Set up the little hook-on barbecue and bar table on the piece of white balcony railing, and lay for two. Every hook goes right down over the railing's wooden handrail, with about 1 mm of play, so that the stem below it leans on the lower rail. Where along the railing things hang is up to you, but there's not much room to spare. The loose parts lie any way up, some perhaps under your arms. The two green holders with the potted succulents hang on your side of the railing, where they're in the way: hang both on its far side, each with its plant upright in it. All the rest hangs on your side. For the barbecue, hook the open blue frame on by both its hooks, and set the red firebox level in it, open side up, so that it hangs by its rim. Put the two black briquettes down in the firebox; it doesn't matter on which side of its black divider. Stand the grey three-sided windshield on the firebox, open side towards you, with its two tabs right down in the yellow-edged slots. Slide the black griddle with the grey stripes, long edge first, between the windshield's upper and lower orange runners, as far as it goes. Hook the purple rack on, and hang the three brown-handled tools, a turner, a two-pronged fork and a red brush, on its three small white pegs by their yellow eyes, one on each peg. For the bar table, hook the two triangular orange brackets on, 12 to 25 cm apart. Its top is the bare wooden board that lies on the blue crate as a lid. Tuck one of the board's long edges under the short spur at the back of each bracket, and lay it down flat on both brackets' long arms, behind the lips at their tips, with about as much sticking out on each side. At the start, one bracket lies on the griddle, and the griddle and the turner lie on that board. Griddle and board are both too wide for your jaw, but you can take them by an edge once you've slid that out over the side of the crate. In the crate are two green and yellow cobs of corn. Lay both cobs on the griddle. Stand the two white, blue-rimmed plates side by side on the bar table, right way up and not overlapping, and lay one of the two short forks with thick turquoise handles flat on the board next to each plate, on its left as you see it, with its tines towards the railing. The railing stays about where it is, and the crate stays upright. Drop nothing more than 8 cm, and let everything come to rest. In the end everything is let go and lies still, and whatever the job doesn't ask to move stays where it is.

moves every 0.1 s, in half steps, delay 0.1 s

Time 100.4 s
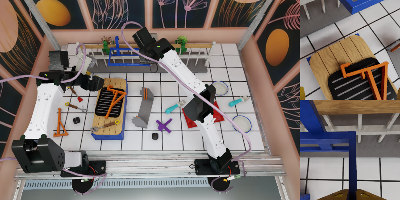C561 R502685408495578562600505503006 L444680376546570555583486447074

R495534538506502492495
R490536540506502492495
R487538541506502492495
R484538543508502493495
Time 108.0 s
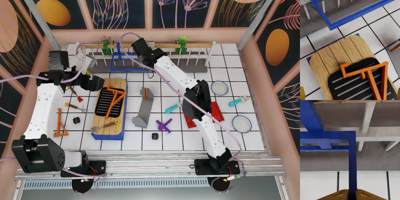C561 R501704417499576565600500501006 L444680376546570555583486447074

R500524487493498501495
R500524487493498501495
R500524487493498501495
R500524487493498501495
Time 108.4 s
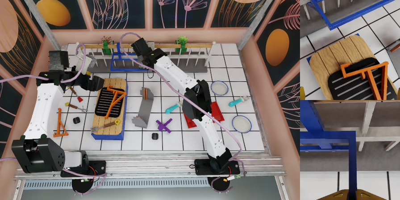C561 R501704417499576565600501501006 L444680376546570555583486447074

R500524487493498501495
R500522487493498501495
R500522487493498501495
R501510494496500500495
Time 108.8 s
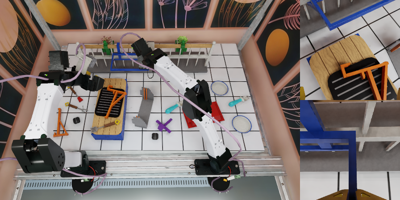C561 R501704417499576565600501501006 L444680376546570555583486447074

R500500500500500500495
R498500499500500500533
R498500499500500500533
R498500499500500500523
hold
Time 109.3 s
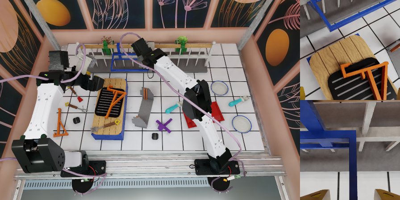C561 R501704417499576565600501501037 L444680376546570555583486447074

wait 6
R504492493
R506484485498500499500
R511470474
R516458466497502496500
R520442459
R517426452
R517410448502504501500
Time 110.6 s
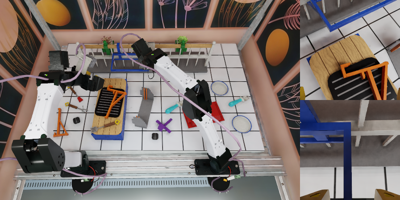C561 R502705415501578562600499500038 L444680376546570555583486447074

R516398445504506505500
R530412439501512507540
R544434435496518507540
R565458433489526508536
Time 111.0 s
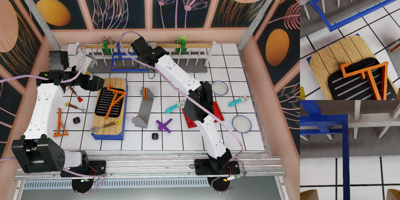C561 R503698410500579562600501498067 L444680376546570555583486447074

R580482427482534508516
R590494426476538510508
R593496420475542514500
R596492418475544516500
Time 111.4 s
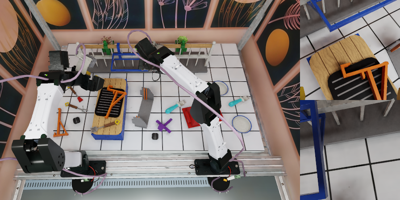C561 R509696403504582557599505486093 L444680376546570555583486447074

R596490413475544516500
R567486429482532513500
R566488428482532513500
R570494424480534512500
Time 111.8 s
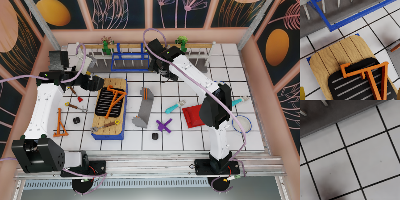C561 R521696394508588546592510463093 L444680376546570555583486447074

R586502412476538512500
R593496411475542514500
R591498410476544515500
R588504409476544515500
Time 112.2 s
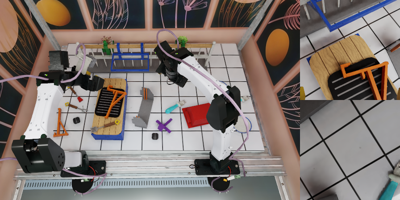C561 R531698387510593536583513446093 L444680376546570555583486447074

R584516407476542515500
R583522408474542515500
R581526412475542516500
R578528414477540517500
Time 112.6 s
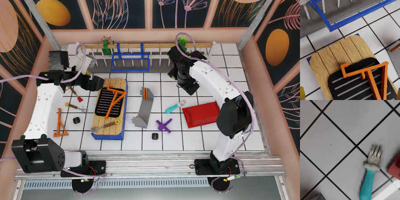C561 R542700379509596527570513430093 L444680376546570555583486447074

R574530413477540517500
R569530417479540518500
R568530420481538519500
R560528426482536517500
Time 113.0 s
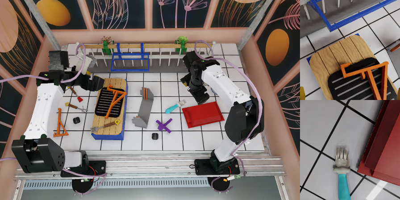C561 R554706370507599515552509415093 L444680376546570555583486447074

R542518439486526513500
R531514446489520512500
R527514449490516510500
R528516447488516510500
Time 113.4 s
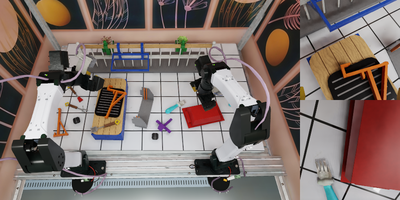C561 R563710363502600507536506407093 L444680376546570555583486447074

R526512451489514508500
R517508455492510507500
R515504458494508503500
R516502461495508502500
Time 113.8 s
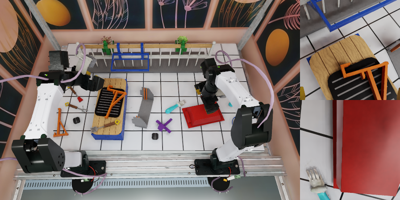C561 R567713361499600504530504405093 L444680376546570555583486447074

R520502463493508501500
R520504463493508501500
R520504463492508498500
R514504462492506498500
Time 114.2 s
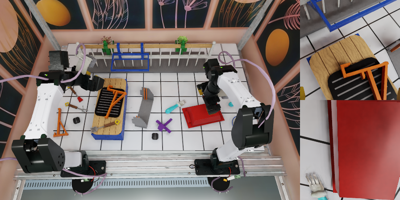C561 R569713361499600503526503403093 L444680376546570555583486447074

R511502463494504499500
R508502464494502499500
R508502464494502499500
R507500465494502499500
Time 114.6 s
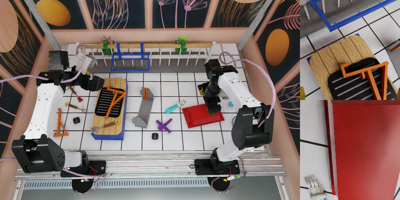C561 R570713360499600503525503403093 L444680376546570555583486447074

R507500465494502499500
R507498470
R503498477
R503500481494500499500
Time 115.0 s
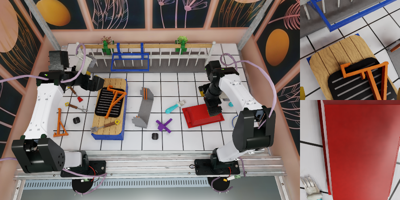C561 R570713358499600503524503403093 L444680376546570555583486447074

R501502485494500499500
R501502489
R501502494
hold
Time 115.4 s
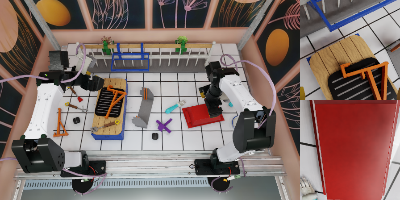C561 R571713356500600501524501403093 L444680376546570555583486447074

hold
hold
hold
R499514506502500501500
R500528513504500500500
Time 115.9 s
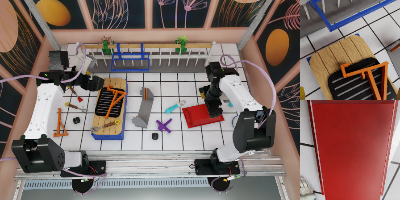C561 R571713356500600500524500403093 L444680376546570555583486447074

R499546515
R499552522506502501500
R497552526506502501500
R497540530506502501500
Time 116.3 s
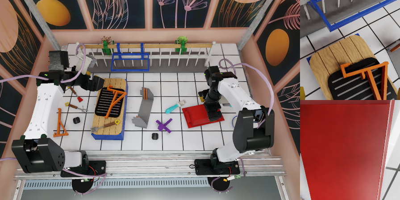C561 R571719354500600498524498403093 L444680376546570555583486447074

R498540529506502501500
R497538526506502501500
R498538521
R498536521
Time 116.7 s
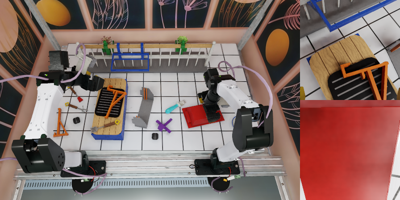C561 R571723354500600499523499403093 L444680376546570555583486447074

R498530521
R498528517
R500528513
R499528511
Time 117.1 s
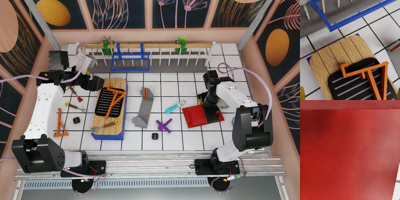C561 R571726354500600500523500403093 L444680376546570555583486447074

R499524511
R500518509
R500516509
R500514509
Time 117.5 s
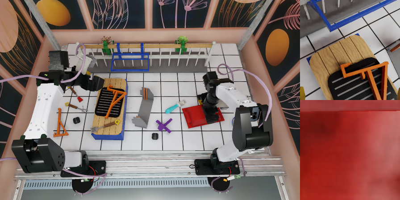C561 R571727355500600501523501403093 L444680376546570555583486447074

R500514509
R500514509
R500512509
R499510506
R500504504
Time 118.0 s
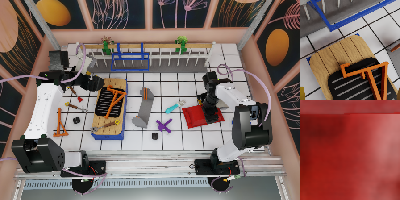C561 R571729355500600501522501403093 L444680376546570555583486447074

hold
hold
hold
R499500502500498500478
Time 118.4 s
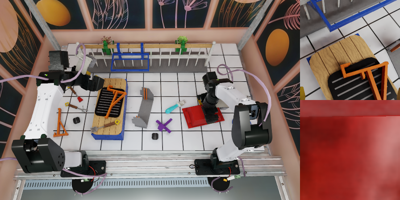C561 R571729355500600501522501403093 L444680376546570555583486447074

R497500501500498500478
R498500499498498499482
R498500499498498499482
R500500500498500499482
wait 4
R500486500
R499472502
R500450500
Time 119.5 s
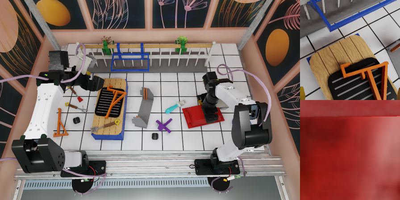C561 R571729356500600501522501403089 L444680376546570555583486447074

R500430500
R499438502
R501452498
R502466492
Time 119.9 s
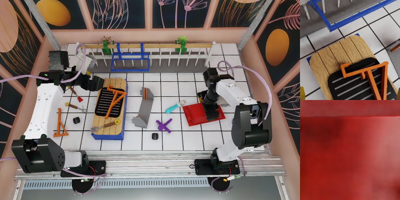C561 R571725357500600499522500403089 L444680376546570555583486447074

R501470494
R500470500
R499470502506500501490
R501470503506500501490
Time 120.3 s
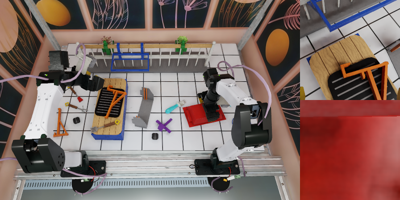C561 R571724355500600497522497403089 L444680376546570555583486447074

R500476504506500501490
R499486502
hold
hold
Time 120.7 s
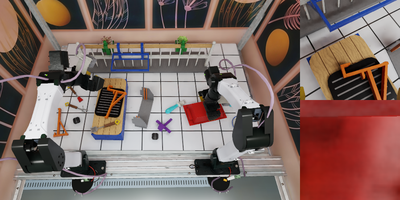C561 R571720356500600500522500403089 L444680376546570555583486447074

hold
hold
hold
R490490502505494503490 L509502496492498498460
R480476503509490505490 L518506492484498496460
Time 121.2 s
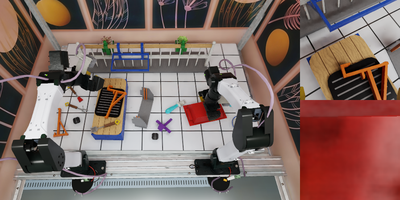C561 R571720355500600500522500403089 L444680376546570555583486447065

R469454506516486509490 L524506488473492490469
R460438508523480512490 L528502486465486486490
R450424514533476515490 L533492486458480485495
R446420516537476515490 L535490482455478483500
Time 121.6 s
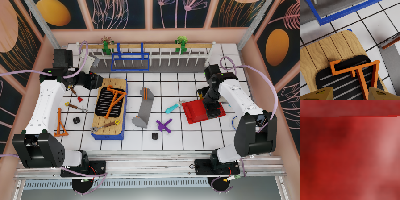C561 R569715356498600506525507403089 L447682376549573549583478449025

R457444516527480512490 L525494484464482487500
R455446521531480514490 L527496480460482485500
R450446525535480514490 L534494479455482483500
R439440524543476516490 L547486480451484478500
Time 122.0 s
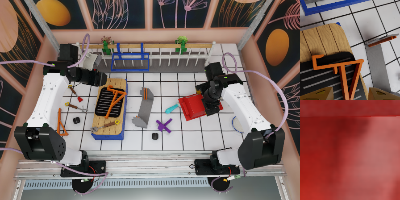C561 R563704357491597522533524408089 L452682375551577538585462463025

R431436527550474520490 L552486476448484474500
R432440529552474521490 L551486473446482473500
R432450529550474520490 L549486472445480475500
R430452533551474518490 L548486474444480477500
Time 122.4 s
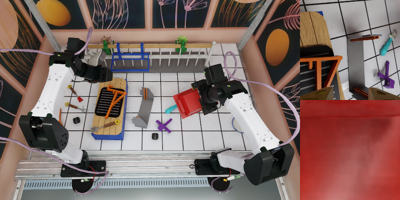C561 R556695356481590539539543419089 L459681374557578526582447479025

R427446538556474519490 L548486474443480476500
R427436543562474520490 L548488474443480476500
R428428545566474522490 L548488474443480476500
R429424548567474520490 L548486474443482476500
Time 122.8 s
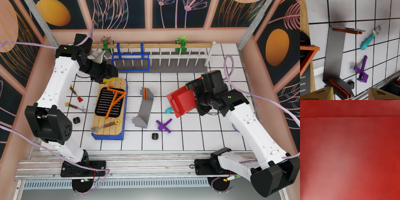C561 R548689356470580552544560433089 L466680374564576513577436500025

R429418548568474521490 L547484475443482476500
R428416545570474522490 L549482476443482476500
R427412543570474522490 L549482476442482478500
R424408541572472523490 L550482475442482478500
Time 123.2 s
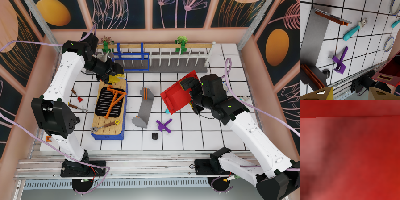C561 R540684357459565563546575453089 L473679373571571502569431522025

R419402541573470525490 L549480476442482478500
R417408541573470525490 L548480478440482477500
R413412540574468526490 L548480483443482476500
R406420536575466524490 L543484487444482477500
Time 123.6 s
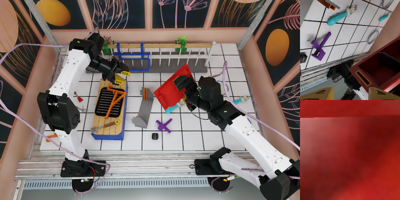C561 R532680360448549570546585475089 L480679372578562493559432544025

R403430532575466524490 L540488489449482477500
R403440525575466524490 L527494492456486485500
R408440514577466525490 L516502491464488492500
R413442506577466525490 L509508491472492497500
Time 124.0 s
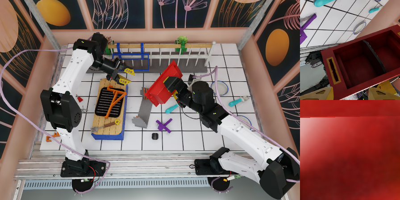C561 R521682363436533570545589498089 L485677372583554488549438561025

R417442499578464524490 L507506490480496499500
R423444495574468524490 L507504490485498499500
R434444492568470521490 L506504489486500497500
R445440489562474520490 L506504489488500498500
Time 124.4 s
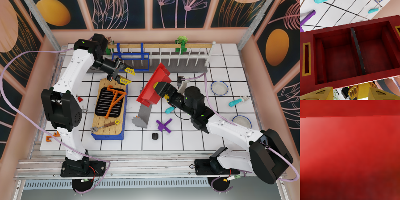C561 R511687365426521564542589520089 L485677372584553488547441566025

R459434487555480520490 L506504489488502498500
R470440488546486520490 L505506491489502499500
R479450489537488515490 L504504493492500498500
R482462491532490513490 L500500491494500499500
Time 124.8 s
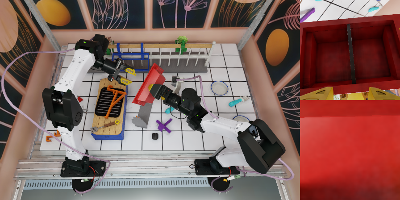C561 R506687365422512561539586533089 L486678372584552486546443567025

R484468491528490511490 L498496490
R483472493526492511490 L498498492
R483474493526492511490 L499498493
R483474493526492511490 L498498495
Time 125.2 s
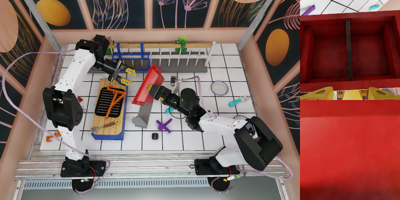C561 R505689366421512560540585534089 L486678371585551485546444569025

R487468491526492511490
R488460489526492514490
R489456487526492514490 L498496499
R489456487526492514490 L500496500
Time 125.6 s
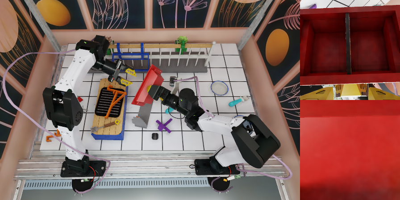C561 R504691366421513560541585534089 L486678371585551484546445569025

R489458487526492514490 L500496500
R489458487525492513490 L500496500
R490458490524492515490
R492452494524494515490 L500496500
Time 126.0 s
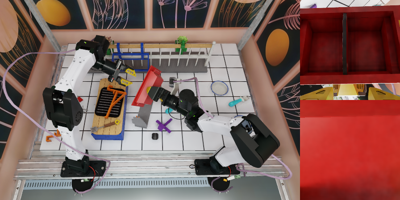C561 R504691365420513559540584536089 L486678371585551484546445569025

R495448497521498516490
R497448501519500515490
R499454502516500513490
R501464503512502511490
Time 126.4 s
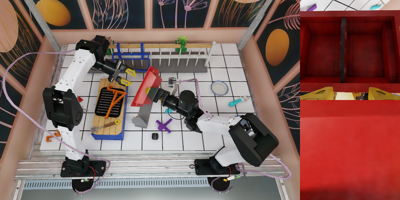C561 R503690364419509558538583541089 L486678371585551484546445569025

R501472503509502509490
R501482503506502506490
R501492503
hold
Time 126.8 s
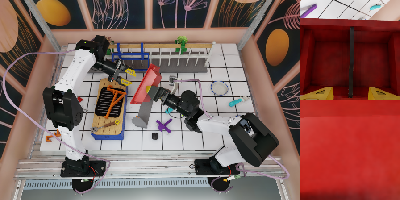C561 R503685365418501558534582546089 L486678371585551484546445569025

R501504503
R502504501
R502504501
R502504501
R502504501
R502504501
R502504501
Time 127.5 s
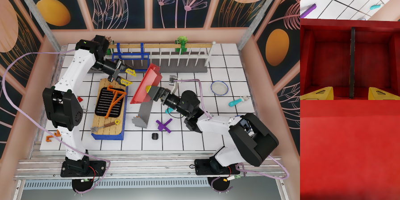C561 R503685365418501558533582546089 L486678371585551485546444569025

R502504501
R502504501
R500504500 L512498504506498501500
R500504500 L524496506511496501500
L543508505511496501500
R502504501 L553522508510496503500
R500504500 L543528514507496504500
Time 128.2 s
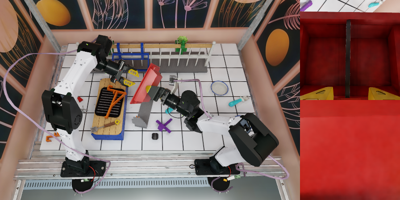C561 R503685365418501558533582546089 L490677369585551485546443568025

L533534520504496505500
L525532520505494503500
L522534519504496502500
L520534513
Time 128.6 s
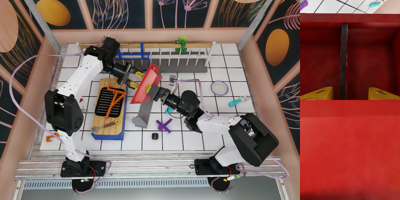C561 R503685365418501558534582546089 L496680368585551485546443568025

L515522515
L511522513504498502500
L509520509
L511524506503500504500
